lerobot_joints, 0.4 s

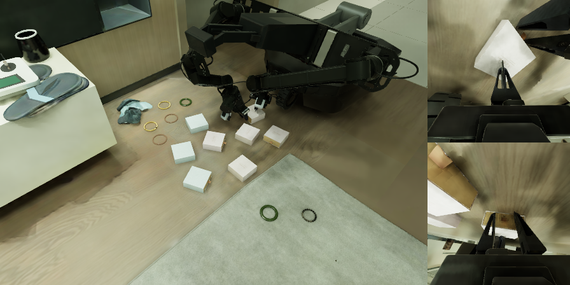R joints 36 131 -53 -40 -19 27, 52 -82 22, -33 18 -93, -14 -98 -14, 37. L joints -59 163 -73 -72 49 -48, -24 -71 51, 10 -15 -98, 52 -83 18, 0. Camera 862 617 948, -45 -52 -73, -76 65 0
{"right_j1.pos": 36.0, "right_j2.pos": 131.5, "right_j3.pos": -53.5, "right_j4.pos": -40.2, "right_j5.pos": -19.1, "right_j6.pos": 27.0, "right_grip.pos": 37, "left_j1.pos": -59.5, "left_j2.pos": 162.7, "left_j3.pos": -73.4, "left_j4.pos": -72.1, "left_j5.pos": 48.6, "left_j6.pos": -48.1, "left_grip.pos": 0}

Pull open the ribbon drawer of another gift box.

{"right_j1.pos": 35.8, "right_j2.pos": 131.7, "right_j3.pos": -54.2, "right_j4.pos": -40.1, "right_j5.pos": -18.8, "right_j6.pos": 26.9, "right_grip.pos": 4, "left_j1.pos": -58.6, "left_j2.pos": 163.3, "left_j3.pos": -74.8, "left_j4.pos": -71.0, "left_j5.pos": 47.8, "left_j6.pos": -47.3, "left_grip.pos": 0}
